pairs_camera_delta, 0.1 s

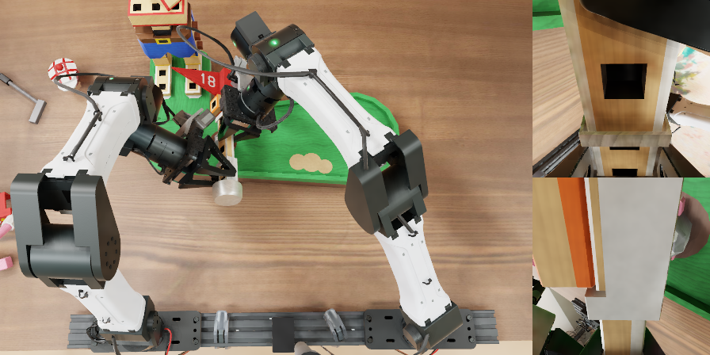R -74 -76 840, -55 51 66, 83 22 52, 16. L -74 -2 797, 81 41 42, 57 -42 -70, 38. Camera 907, -1 -28 -96

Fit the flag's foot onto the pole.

R: position x=-2 y=+7 z=-3 rotation rx=-0.8 ry=-0.1 rz=-0.7 grip=-16 | L: position x=-1 y=-8 z=+2 rotation rx=+0.6 ry=-0.3 rz=-0.4 grip=-3
